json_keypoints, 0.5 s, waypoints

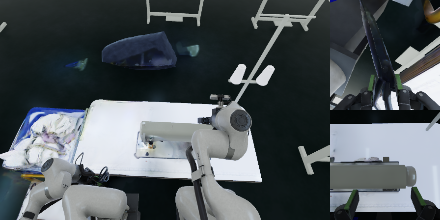R 353 -283 398, 49 1 -87, 0 -100 -1, 90. L 139 333 31, -3 -42 -91, 85 47 -24, 37. Camera -98 -36 1197, 54 -2 -84, 0 -100 2
{"right": {"points": [294.4, -283.4, 503.3, 352.7, -227.5, 398.8, 352.9, -338.0, 398.2]}, "left": {"points": [142.1, 383.8, 139.3, 163.2, 346.2, 23.6, 114.5, 319.6, 37.6]}}

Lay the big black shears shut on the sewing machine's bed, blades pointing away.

{"left": {"points": [196.9, 313.5, 166.2, 166.1, 281.9, 54.2, 147.5, 279.7, 61.7]}}
